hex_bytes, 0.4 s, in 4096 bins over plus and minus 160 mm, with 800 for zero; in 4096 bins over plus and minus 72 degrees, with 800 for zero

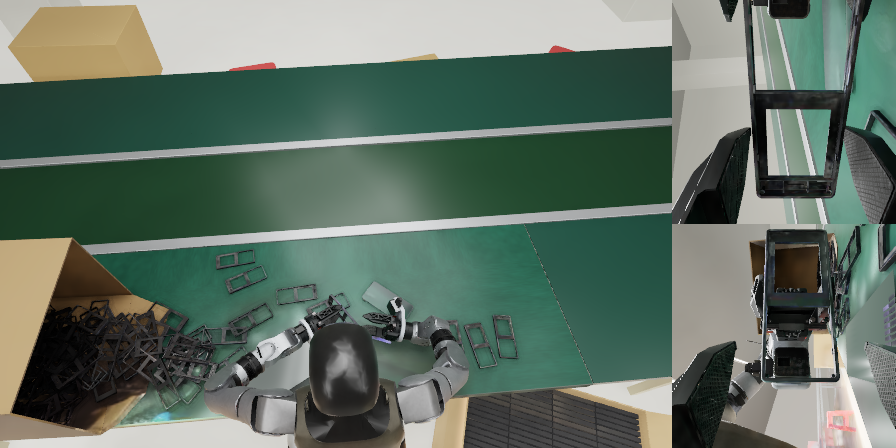R 67 1030 380, -98 -12 15, -14 99 -7, 72. L -5 1024 404, 81 16 57, -15 99 -8, 51. Camera 1117, -1 82 57, 100 1 0

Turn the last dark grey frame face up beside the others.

8047FF8408008008001F980080080080080080082A
